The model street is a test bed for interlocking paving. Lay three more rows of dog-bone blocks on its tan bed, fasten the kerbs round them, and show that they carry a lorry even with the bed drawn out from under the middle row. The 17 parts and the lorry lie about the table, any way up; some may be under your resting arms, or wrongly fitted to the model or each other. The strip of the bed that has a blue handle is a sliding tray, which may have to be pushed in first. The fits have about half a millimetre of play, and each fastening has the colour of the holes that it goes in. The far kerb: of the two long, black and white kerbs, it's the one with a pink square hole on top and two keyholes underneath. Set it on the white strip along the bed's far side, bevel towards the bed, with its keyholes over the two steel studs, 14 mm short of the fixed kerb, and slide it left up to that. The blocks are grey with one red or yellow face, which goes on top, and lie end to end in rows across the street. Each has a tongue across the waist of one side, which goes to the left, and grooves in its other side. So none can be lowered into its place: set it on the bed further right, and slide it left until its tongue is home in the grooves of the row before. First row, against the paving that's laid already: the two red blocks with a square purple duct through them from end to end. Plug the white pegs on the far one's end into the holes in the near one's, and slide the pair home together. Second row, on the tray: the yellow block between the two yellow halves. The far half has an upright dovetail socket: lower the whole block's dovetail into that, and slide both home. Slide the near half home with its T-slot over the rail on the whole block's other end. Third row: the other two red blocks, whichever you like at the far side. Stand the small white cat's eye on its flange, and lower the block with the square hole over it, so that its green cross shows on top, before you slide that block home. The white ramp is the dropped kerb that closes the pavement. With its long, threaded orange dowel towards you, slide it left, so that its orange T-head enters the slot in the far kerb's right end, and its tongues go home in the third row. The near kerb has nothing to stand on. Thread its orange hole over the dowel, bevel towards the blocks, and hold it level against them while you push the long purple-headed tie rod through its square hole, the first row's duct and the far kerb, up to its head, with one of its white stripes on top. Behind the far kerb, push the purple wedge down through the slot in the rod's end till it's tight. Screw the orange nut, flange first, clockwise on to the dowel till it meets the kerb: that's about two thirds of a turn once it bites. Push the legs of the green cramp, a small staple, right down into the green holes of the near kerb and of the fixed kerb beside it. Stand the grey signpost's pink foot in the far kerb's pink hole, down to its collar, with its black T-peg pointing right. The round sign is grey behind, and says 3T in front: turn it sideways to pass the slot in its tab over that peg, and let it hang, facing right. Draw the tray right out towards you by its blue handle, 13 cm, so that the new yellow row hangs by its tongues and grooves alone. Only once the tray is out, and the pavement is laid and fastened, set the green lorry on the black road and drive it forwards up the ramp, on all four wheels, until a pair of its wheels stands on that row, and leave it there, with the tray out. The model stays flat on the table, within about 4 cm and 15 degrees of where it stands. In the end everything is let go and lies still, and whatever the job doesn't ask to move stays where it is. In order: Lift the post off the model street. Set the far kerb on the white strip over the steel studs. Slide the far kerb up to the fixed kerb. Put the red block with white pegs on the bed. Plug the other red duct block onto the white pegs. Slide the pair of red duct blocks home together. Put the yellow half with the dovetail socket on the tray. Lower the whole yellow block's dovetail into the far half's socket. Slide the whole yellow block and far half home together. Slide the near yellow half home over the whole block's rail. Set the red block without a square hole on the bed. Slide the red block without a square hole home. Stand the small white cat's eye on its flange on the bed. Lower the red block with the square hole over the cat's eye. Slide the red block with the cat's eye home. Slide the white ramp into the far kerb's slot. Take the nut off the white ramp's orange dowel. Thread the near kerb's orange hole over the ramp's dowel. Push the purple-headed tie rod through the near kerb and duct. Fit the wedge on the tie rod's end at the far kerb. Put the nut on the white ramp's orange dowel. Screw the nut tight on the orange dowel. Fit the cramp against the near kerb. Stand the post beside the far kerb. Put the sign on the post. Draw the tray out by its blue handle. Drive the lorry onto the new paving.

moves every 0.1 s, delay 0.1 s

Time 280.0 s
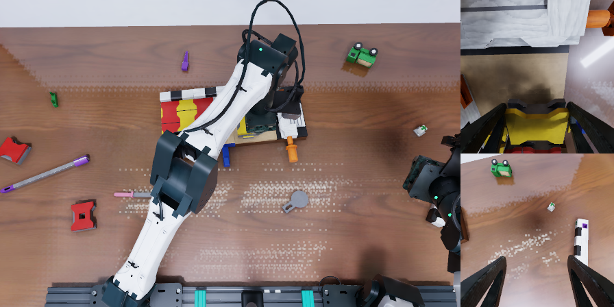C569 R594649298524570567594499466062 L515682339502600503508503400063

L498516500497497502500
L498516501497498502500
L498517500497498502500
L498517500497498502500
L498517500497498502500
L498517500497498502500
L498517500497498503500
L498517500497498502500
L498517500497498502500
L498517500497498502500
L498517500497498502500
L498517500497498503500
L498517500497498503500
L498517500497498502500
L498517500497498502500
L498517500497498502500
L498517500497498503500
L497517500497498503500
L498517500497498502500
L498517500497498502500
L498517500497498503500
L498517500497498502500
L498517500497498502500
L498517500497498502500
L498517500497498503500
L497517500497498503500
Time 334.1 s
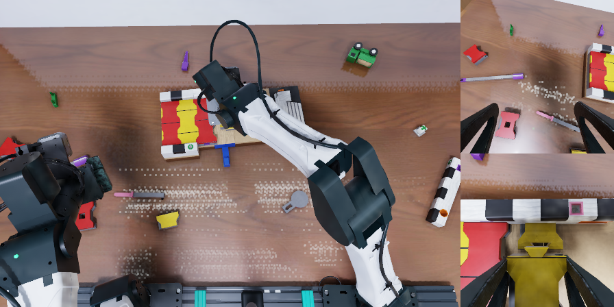C569 R496683350493585552599501512052 L423646300476569569594500533080

R503503502
R503503502
R504501502
R504501502
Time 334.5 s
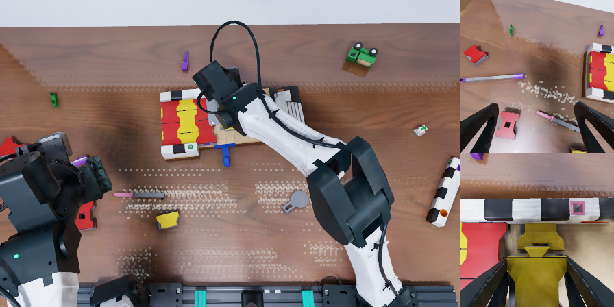C569 R496683350493585552599501511052 L423646300476569569594500533080

R504500502
R503500502
R504501502
R504500502
R504500502
R504501502
R504501501
R504501502
R504501501
R504501501
R504501501
R504501501
R504501501
R504501501
R504501501
R503501501
R503501500
R502501500
R502501500
hold
R502501500
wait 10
R502501500500501499490
R503501501
R503501501
R502501501
hold
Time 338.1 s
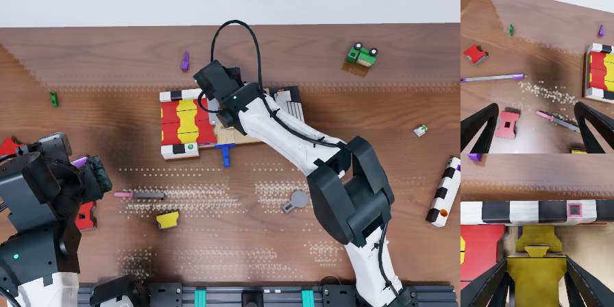C569 R496683351493585552599501511052 L423646300476569569594500533080

hold
hold
hold
hold
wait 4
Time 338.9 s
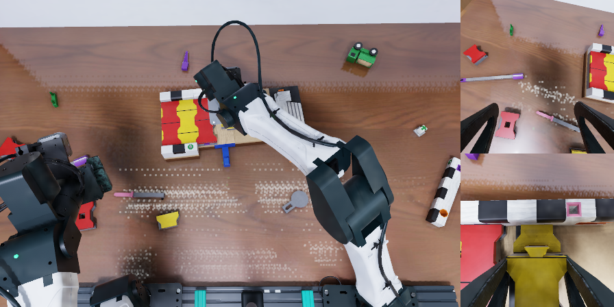C569 R497684351494585552599501511052 L423646300476569569594500533080

hold
R499500500
R499501500
R500503500
R500504500
R500505500
R500507500
R500507499
R501507498
R501505498
